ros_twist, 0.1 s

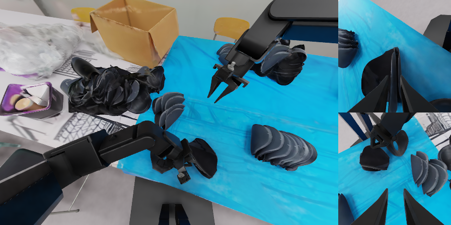R 448 -125 265, -34 40 -85, 73 68 3, 26. L 268 -66 90, -28 -69 -67, -45 71 -54, 20. Base. Camera 216 25 569, 50 0 -87, 0 -100 0

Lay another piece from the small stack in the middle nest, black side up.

right_twist: {linear: {x: 0.000, y: 0.000, z: 0.000}, angular: {x: 0.00, y: 0.00, z: 0.00}}
right_gripper: {position: 0.026}
left_twist: {linear: {x: -0.002, y: 0.009, z: -0.007}, angular: {x: 0.04, y: 0.00, z: -0.01}}
left_gripper: {position: 0.021}
cmd_vel: {linear: {x: 0.000, y: 0.000}, angular: {z: 0.00}}
